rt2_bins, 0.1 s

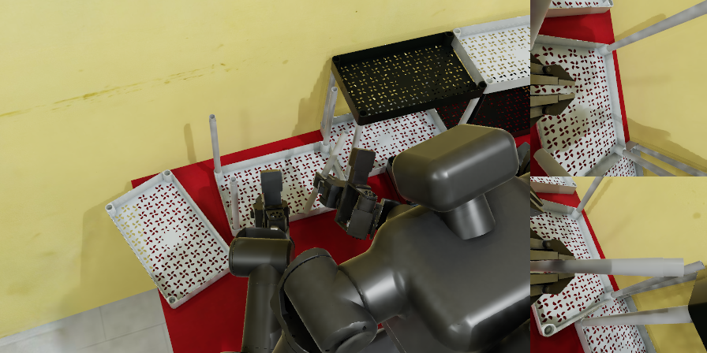R 387 -22 150, 82 -5 -57, -32 -87 -38, 17. L 415 115 108, 73 -24 -64, -34 -94 -2, 12. Camera -200 431 1375, 46 -23 -86, -45 -89 0

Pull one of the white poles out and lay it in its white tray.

0 131 133 125 138 134 120 255 121 135 132 127 126 131 209
